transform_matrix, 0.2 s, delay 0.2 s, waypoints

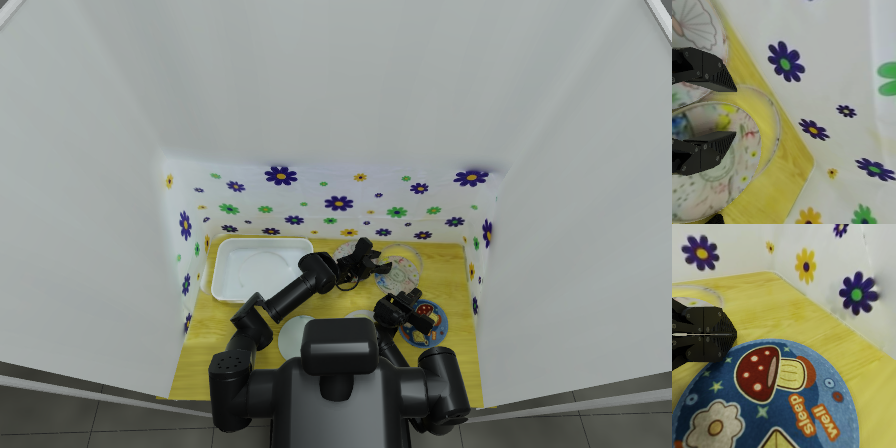R 368 -303 14, 51 -54 -68, -59 36 -73, 0. L 502 -189 23, 42 -64 -65, -77 -63 11, 54. Camera -85 -5 1349, 49 0 -87, -3 -100 -1
right matrix: -0.630 -0.588 0.506 0.368 -0.764 0.357 -0.537 -0.303 0.135 -0.725 -0.675 0.014; gripper: 0.000
left matrix: 0.478 -0.771 0.422 0.502 -0.451 -0.627 -0.635 -0.189 0.754 0.113 -0.647 0.023; gripper: 0.054

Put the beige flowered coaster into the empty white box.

right matrix: -0.625 -0.592 0.509 0.369 -0.768 0.352 -0.535 -0.303 0.138 -0.725 -0.675 0.010
left matrix: 0.484 -0.768 0.420 0.492 -0.440 -0.628 -0.642 -0.193 0.756 0.126 -0.642 0.017; gripper: 0.055
